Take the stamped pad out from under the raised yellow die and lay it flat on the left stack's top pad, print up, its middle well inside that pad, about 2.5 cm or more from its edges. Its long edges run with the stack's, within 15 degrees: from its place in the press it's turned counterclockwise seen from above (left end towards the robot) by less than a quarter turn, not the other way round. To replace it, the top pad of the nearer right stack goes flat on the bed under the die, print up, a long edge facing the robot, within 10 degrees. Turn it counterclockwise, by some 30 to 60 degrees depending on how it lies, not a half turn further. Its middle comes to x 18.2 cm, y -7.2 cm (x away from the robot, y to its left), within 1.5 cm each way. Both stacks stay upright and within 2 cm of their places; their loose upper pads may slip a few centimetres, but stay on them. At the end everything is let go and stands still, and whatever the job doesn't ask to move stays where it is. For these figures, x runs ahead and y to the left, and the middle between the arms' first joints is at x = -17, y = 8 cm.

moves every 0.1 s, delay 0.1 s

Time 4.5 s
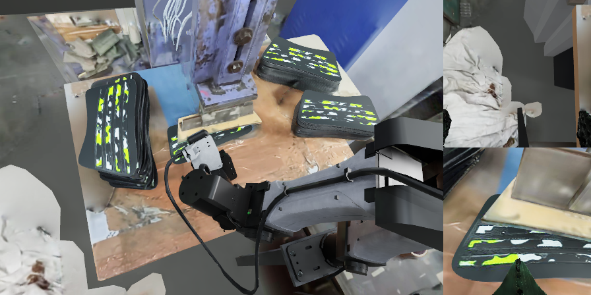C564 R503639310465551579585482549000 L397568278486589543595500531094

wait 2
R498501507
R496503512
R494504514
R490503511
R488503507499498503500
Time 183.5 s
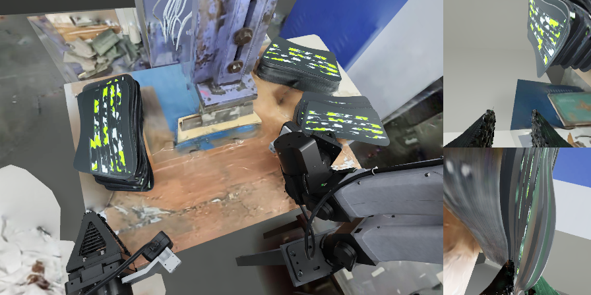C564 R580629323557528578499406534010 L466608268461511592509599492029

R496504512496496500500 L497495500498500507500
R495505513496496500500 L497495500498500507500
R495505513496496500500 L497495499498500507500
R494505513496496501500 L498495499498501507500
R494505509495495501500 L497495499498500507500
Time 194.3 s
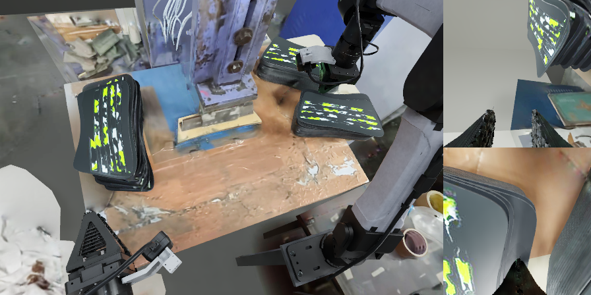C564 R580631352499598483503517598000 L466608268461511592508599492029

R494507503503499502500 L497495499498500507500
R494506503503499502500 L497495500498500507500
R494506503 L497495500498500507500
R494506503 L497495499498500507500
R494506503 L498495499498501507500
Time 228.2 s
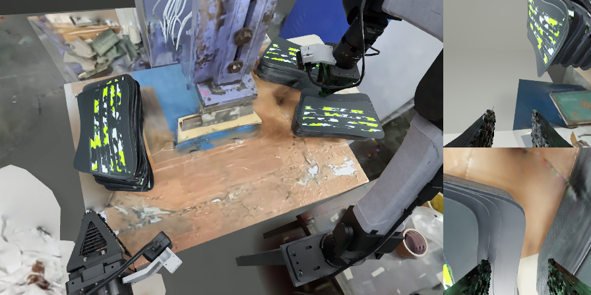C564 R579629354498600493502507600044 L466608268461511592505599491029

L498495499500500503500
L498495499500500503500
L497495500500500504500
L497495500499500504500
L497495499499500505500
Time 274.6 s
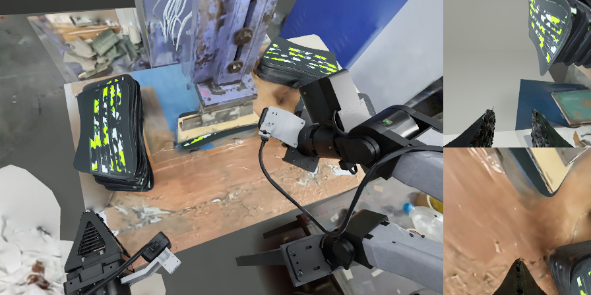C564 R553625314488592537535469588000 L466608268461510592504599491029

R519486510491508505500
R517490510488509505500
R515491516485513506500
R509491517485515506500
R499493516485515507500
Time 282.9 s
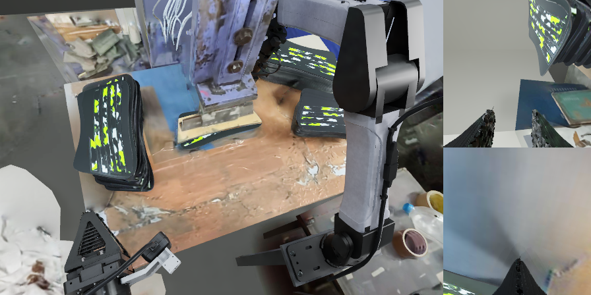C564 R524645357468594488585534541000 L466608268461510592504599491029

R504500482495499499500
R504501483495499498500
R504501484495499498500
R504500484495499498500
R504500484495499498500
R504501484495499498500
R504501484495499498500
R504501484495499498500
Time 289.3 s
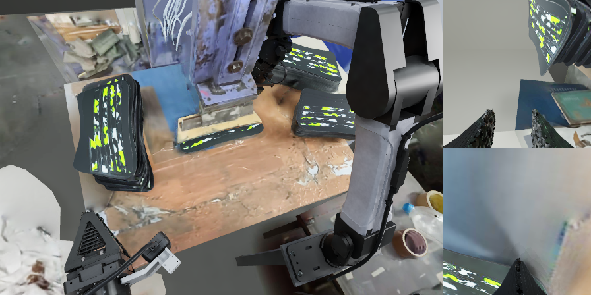C564 R527644349470594482585535539000 L466608268461510592504599491029

R497499505
R497495508
R498491511
R501478518
R505466525
R516456526
R531455519
R545457505496500498514
R551458495496499497506
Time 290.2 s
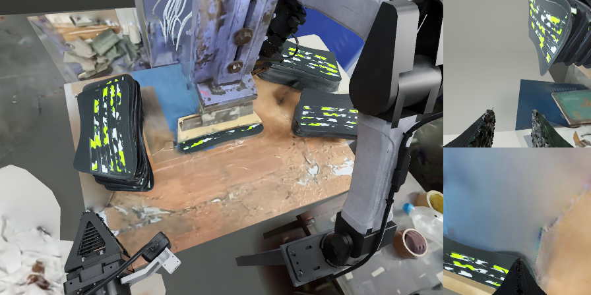C564 R532628359467594489585534540003 L466608268461510592504599491029

R551460481502501492515
R548454473510504489510
R546446466518506486524
R545442471524508485517
R545447478527510484525
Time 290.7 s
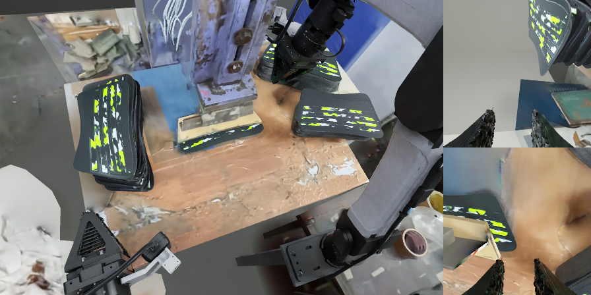C564 R549615345478598495590522537033 L466608268461510592504599491029

R547455481526512483517
R536470494519510488508
R524481505513508492500
R513489514509505496500
R509494512506504497500
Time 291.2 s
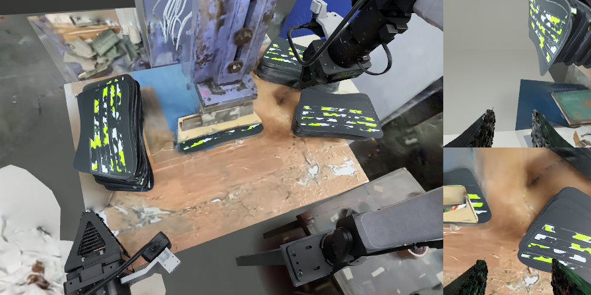C564 R559605338490599514594505533049 L466608268461510592504599491029

R507493511506503498500
R507493510505503498500
R505493509505502499500
R503493506504501499500
R501493505503501500500
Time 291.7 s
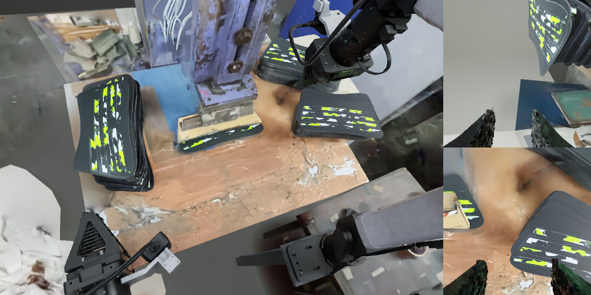C564 R561605340493598517595502530049 L466608268461510592504599491029

R500494503
R499494502
R499494503
R499495502
R500496501
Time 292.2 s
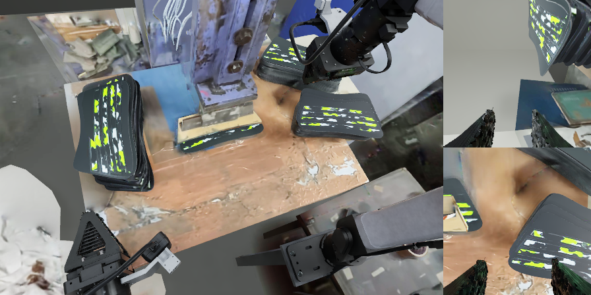C564 R561604340493598518595501530049 L466608268461510592504599491029

R500498500
hold
hold
hold
hold
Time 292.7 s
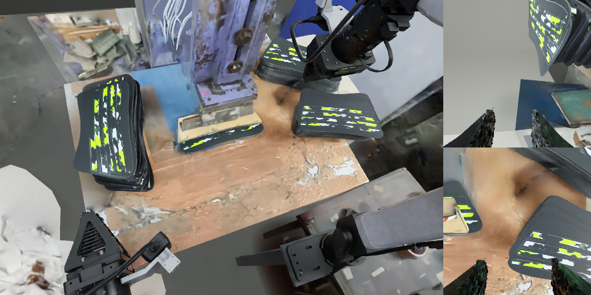C564 R561604341493598519595501530049 L466608268461510592504599491029

hold
hold
hold
hold
hold
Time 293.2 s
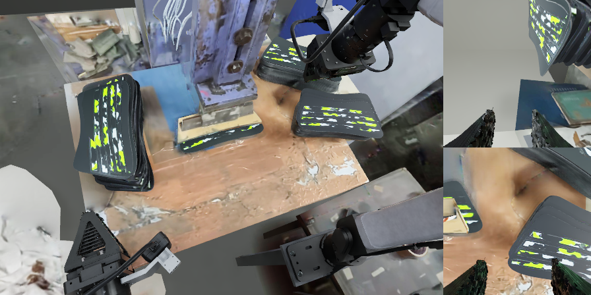C564 R561603341493598519595501530049 L466608268461510592504599491029

hold
hold
hold
hold
hold
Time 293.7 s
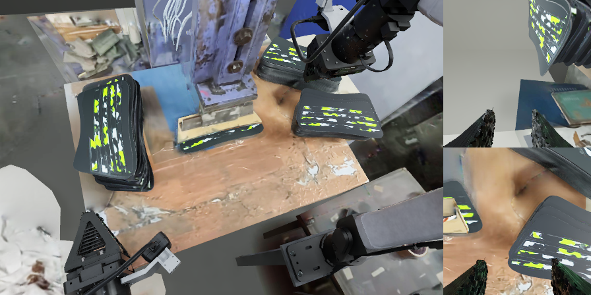C564 R561603341493598519595501530049 L466608268461510592504599491029

done
